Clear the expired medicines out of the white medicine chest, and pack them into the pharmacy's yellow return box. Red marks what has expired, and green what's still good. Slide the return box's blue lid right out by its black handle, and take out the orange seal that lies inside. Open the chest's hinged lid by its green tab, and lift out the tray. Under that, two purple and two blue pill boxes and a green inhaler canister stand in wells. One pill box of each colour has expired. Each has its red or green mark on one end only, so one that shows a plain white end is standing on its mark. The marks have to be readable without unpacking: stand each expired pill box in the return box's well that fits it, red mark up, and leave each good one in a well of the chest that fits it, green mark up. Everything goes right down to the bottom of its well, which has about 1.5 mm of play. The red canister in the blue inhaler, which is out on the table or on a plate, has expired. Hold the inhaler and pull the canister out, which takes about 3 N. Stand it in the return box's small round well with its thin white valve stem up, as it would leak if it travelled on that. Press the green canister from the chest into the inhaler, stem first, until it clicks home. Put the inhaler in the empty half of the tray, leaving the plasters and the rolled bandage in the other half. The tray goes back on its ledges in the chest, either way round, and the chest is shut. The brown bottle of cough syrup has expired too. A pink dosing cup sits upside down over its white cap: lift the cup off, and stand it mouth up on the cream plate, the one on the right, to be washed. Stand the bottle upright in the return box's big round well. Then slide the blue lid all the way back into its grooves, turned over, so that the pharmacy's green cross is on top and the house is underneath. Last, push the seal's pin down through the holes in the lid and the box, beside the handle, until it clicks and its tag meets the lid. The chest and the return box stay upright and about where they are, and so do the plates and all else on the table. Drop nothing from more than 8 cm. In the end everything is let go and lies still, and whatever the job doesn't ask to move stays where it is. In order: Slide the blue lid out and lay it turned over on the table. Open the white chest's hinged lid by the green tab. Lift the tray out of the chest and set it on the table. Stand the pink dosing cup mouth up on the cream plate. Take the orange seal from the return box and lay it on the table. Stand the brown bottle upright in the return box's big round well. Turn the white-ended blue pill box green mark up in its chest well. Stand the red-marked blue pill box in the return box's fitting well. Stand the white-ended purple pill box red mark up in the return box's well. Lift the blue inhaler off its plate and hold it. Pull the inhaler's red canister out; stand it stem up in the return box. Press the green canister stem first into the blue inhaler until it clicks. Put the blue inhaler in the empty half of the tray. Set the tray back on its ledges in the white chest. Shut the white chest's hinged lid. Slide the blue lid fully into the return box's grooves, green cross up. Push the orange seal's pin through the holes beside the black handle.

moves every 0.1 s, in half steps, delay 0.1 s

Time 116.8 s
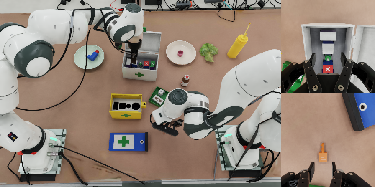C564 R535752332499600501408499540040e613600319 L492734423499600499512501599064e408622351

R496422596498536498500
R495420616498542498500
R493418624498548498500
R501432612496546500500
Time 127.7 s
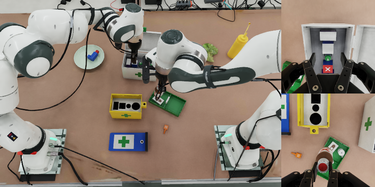C564 R520712363498600500501500600027e623598318 L492734423500600499512501599064e408622351

R435478485498502494490
R431478485
R421476482
R438476489
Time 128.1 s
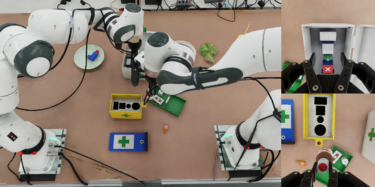C564 R508711359498600499501501600027e614600321 L492734423500600499512501599064e408622351

R436478491
R438478493502502496490
R438478495504502496490
R452478498504502494490
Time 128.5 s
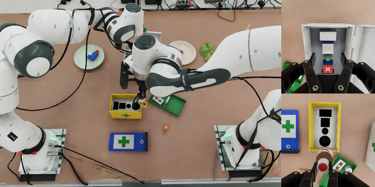C564 R497712355497600497501503600027e607602324 L492734423500600499512501599064e408622351

R462484502504502494490
R472490509506502494490
R477492511506502494490
R487488513508502494490
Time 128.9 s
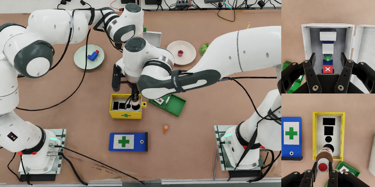C564 R492713353498600496502504600027e603604325 L492734423500600499512501599064e408622351

R495490516508500494490
R501490518508500494490
R505492518508500496490
R505494520508500496490
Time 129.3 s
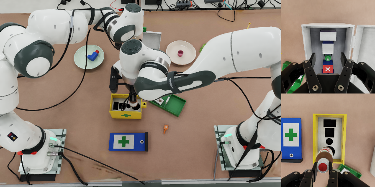C564 R491715353499600496502504600027e600605326 L492734423500600499512501599064e408622351

R503496520508500496490
R503494520508500498490
R501490520508502498490
R501484520510502498490
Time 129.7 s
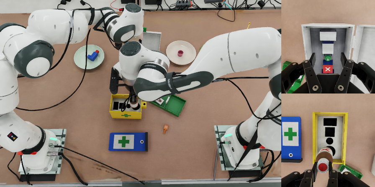C564 R491718353500600496502504600027e599606327 L492734423500600499512501599064e408622351

R501480520510500498490
R501478520510500500490
R501478520510500500490
R501480516508500500490
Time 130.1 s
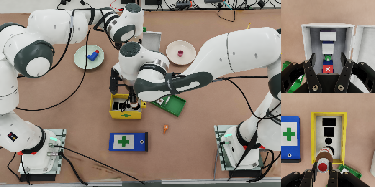C564 R491717354500600498502502600027e599606327 L492734423500600499512501599064e408622351

R504484510
R508488504
R510492500
R510494498
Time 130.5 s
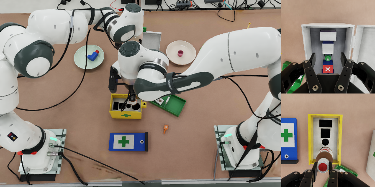C564 R490716355499600500502500600027e599606327 L492734423500600499512501599064e408622351

R510498498
R510500498
R510502498
R508502498
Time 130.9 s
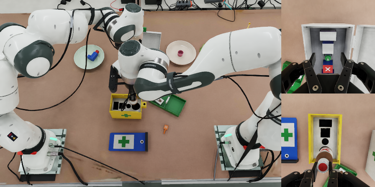C564 R491715355500600500502500600027e600605326 L492734423500600499512501599064e408622351

R506502498
R504502500
hold
hold
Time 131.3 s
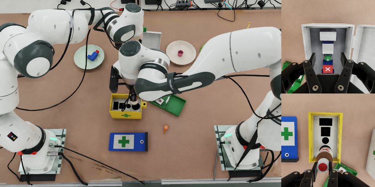C564 R492715355500600500502500600027e600605326 L492734423500600499512501599064e408622351

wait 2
R504510500496500502490
R508520498492500502490
R508530498492500504490
R502536496492500504490
R496536494492498506490
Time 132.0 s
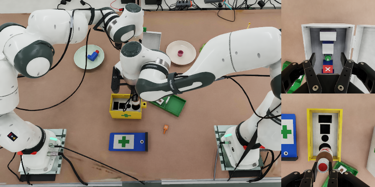C564 R494718356501600500503500600027e600605327 L492734423500600499512501599064e408622351

R492534494492498506490
R488532493492498506490
R486526495494498506490
R488528495494498506490
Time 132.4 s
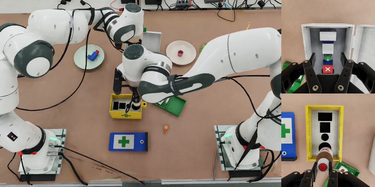C564 R495721355501600500503500600027e600605327 L492734423500600499512501599064e408622351

R488530495492498504490
R490532498492498504490
R490534498492498504490
R490530498492498504490
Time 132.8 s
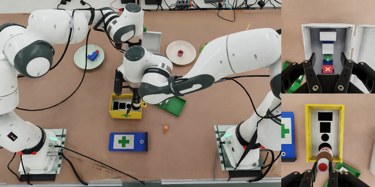C564 R495723355500600500503500600027e600605327 L492734423500600499512501599064e408622351

R490526498492498504490
R488520497494498502490
R488518495494498502490
R488516495494498502490
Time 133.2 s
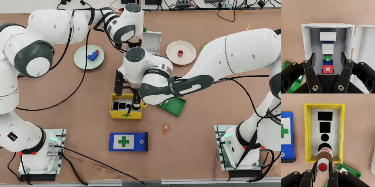C564 R495725355500600499503501600027e599606327 L492734423500600499512501599064e408622351

R488516495494498502490
R488514497494498502490
R490510500
R490504502
R490498502
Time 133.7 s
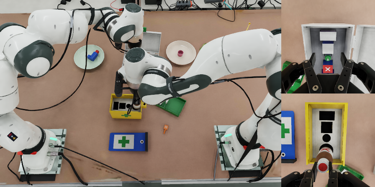C564 R495727355500600497502503600027e598606328 L492734423500600499512501599064e408622351

R492494502
R492492502
R496494502
R498498500
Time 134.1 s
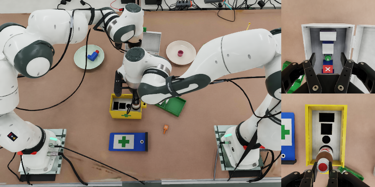C564 R494726355499600497502503600027e598606328 L492734423500600499512501599064e408622351

hold
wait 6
R502504498
R504510498
R504514498
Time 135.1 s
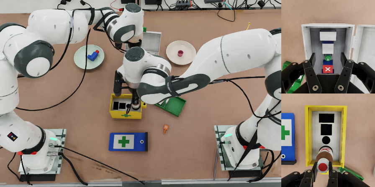C564 R494727355499600497502503600027e598607328 L492734423500600499512501599064e408622351

R502512498
R502508500
hold
hold
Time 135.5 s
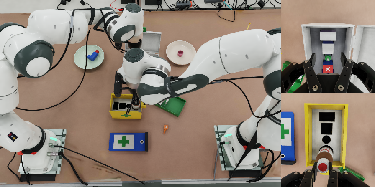C564 R494728355500600496502504600027e597607328 L492734423500600499512501599064e408622351

hold
hold
hold
R498502502
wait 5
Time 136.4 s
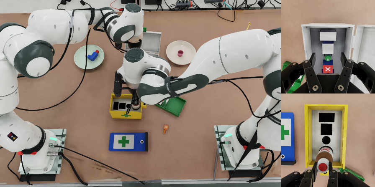C564 R494728355499600497502503600027e597607328 L492734423500600499512501599064e408622351

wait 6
R502506500
R502510500
R502514500
R502512502
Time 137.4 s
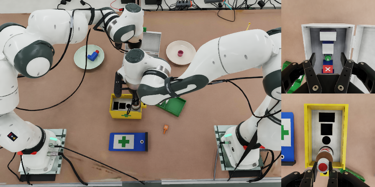C564 R494729355499600497502503600027e597607329 L492734423500600499512501599064e408622351

R502508502
R502506502
hold
hold
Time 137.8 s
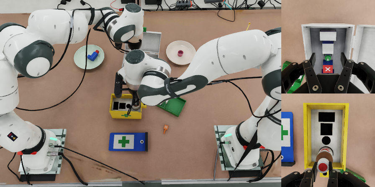C564 R494731355499600496502504600027e596608329 L492734423499600499512501599064e408622351

hold
R502508502
R502516502
R502532500
R502544500
R502536502
R500536502
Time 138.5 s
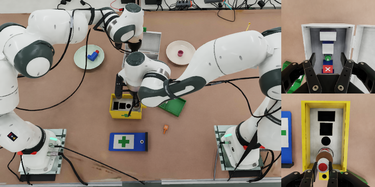C564 R494735355499600496502504600027e595609330 L492734423499600499512501599064e408622351

R500530502
R500528502
R500520502
R500518502
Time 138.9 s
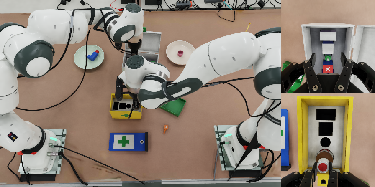C564 R494740355499600496502504600027e592610331 L492734423499600499512501599064e408622351

R500516502
R500518502
R500512502
R500514502
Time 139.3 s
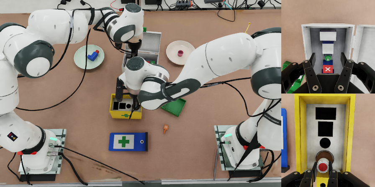C564 R494742355499600496502504600027e591611331 L492734423499600499512501599064e408622351

R500514502
R500510502
R502506502
hold
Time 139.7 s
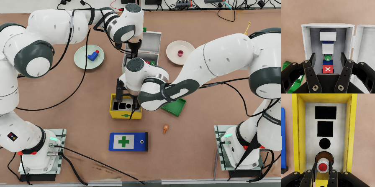C564 R494744355499600496501504600027e590611332 L492734423499600499512501599064e408622351

hold
hold
R502502502502500500515 L498514498
R502502502502500500515 L496528498
R502502500502502500515 L496542498
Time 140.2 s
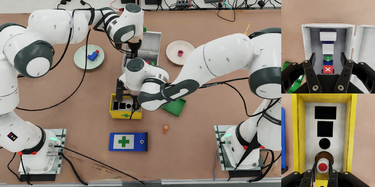C564 R494744355499600496501504600033e590611332 L492735423499600499512501599064e408622351

R502502500500502500509 L498550500
L500554502
L502556504
L504558506
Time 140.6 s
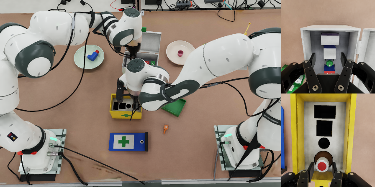C564 R494744355499600497502503600042e590611332 L490742422499600499512501599064e408623352

L506558506
L506544506
R498488498 L508530506
R498480498 L508518506
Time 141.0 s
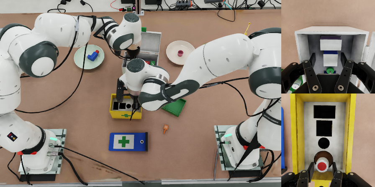C564 R494744355499600497502503600042e590611332 L490747422499600499512501599064e409625353

R498474498 L508510508
R498468498 L508508508
R500466498 L508508508
R502466496 L508508506
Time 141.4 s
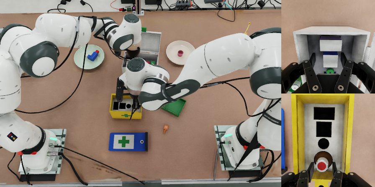C564 R494742356498600497502503600042e591611331 L490747422499600499512501599064e409625353

R504466494 L508508506
R506470494 L508506506
R506476492 L508506504
R506482492 L506504502
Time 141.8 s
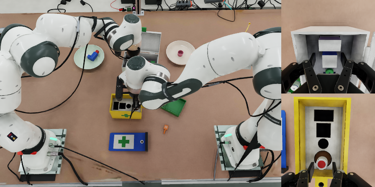C564 R494740356497600498502502600042e592610331 L490748423500600500512500599064e410626354

R506486492 L504504500
R506486492
R502486492
R498488494
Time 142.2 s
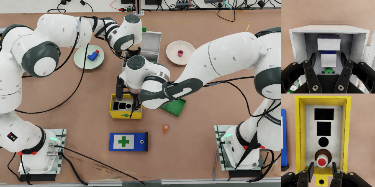C564 R495739356499600498502503600042e593610331 L491748423500600500512500599064e410626354

R496494494
R498500496
hold
hold
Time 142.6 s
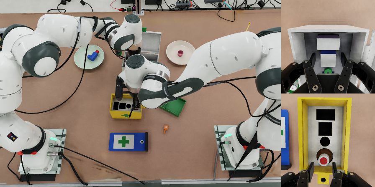C564 R494737355499600497502503600042e593609330 L491748423500600500512500599064e410626354

hold
hold
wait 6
R498474500
R498442500
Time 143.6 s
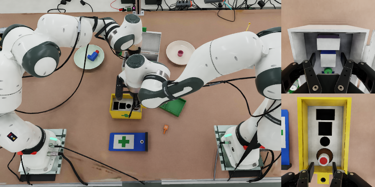C564 R494738355499600496502504600042e594609330 L491748423500600500512500599064e410626354

R498428500
R500412502500500504500 L498500498500498500460
R504406502498500506500 L498500498500498500460
R510410506493498514522 L498500498500498500460
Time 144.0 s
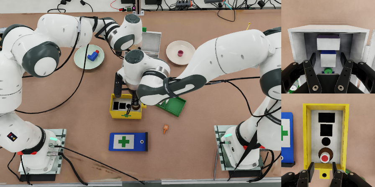C564 R493728355498600495502505600042e597607329 L491748423499600499511501599046e410626354

R516414511489496522522 L500500502502500498460
R521416515485494531521 L502496500502500498467
R531416517480494537508 L502496500502500498467
R533414519480494543500 L502496500502500498467
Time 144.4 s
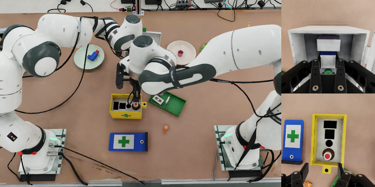C564 R493716356485598484497516599064e605603327 L491749423499600499511501599033e410627354

R535412522482496545500
R535412524484496547500 L500480500
R535414526484498547500 L500462498
R537420530486500547500 L500446498
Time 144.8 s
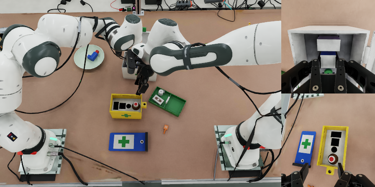C564 R496701360460586469487528595064e617600323 L491748423499600499511501599033e410626354

R539426532486500547500 L498428498
R542436538490500548500 L496414498
R544444544490502550500 L496404496
R548456554494506550500 L494390496
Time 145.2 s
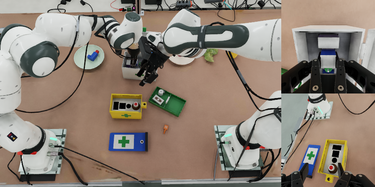C564 R498693366441572464480530593064e623599321 L491743423499600500511500599033e409624352

R549466560498508550500 L494380496
R547480560500510544500 L494372496
R546488556502510538500 L496368496
R540492548503510532500 L496376496
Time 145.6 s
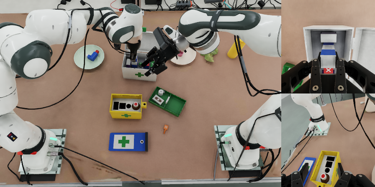C564 R504690377423555467478525594064e627598321 L490729423498600502512498599033e406619349

R540498554504512534500 L500386496496498494490
R539504564506514538500 L502396496494498492490
R534508554505512530500 L502420494494500492490
R535516562507512530500 L500436494495500486490
